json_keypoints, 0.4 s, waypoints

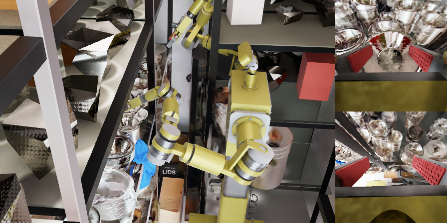R 418 -420 398, 56 1 -83, 0 -100 -1, 83. L 572 -47 215, 59 -50 -64, -65 -76 0, 76. Camera 164 1489 1263, 11 -82 -56, -99 -14 0
{"right": {"points": [351.8, -420.7, 497.7, 418.6, -368.0, 398.6, 418.4, -471.0, 397.2]}, "left": {"points": [501.5, 13.9, 290.8, 540.5, -82.9, 214.6, 603.1, -10.2, 214.6]}}

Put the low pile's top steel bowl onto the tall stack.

{"right": {"points": [351.7, -420.7, 497.9, 418.5, -368.0, 398.8, 418.3, -471.0, 397.5]}, "left": {"points": [502.6, 16.9, 292.3, 539.5, -82.4, 216.1, 606.3, -4.4, 216.0]}}
